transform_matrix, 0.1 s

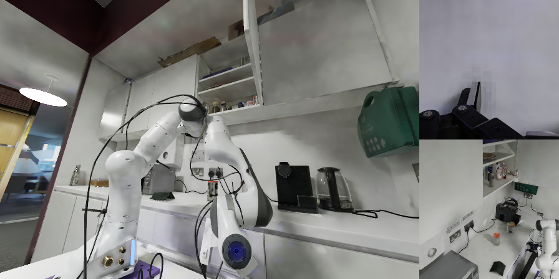R 313 -299 302, 87 41 -25, 28 -1 96, 88. Camera -363 -576 545, 83 49 26, 50 -87 4
matrix: -0.394 0.284 0.874 0.313 0.911 -0.010 0.413 -0.299 0.126 0.959 -0.255 0.302; gripper: 0.088

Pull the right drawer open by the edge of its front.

matrix: -0.376 0.294 0.879 0.292 0.919 0.001 0.393 -0.303 0.115 0.956 -0.271 0.277
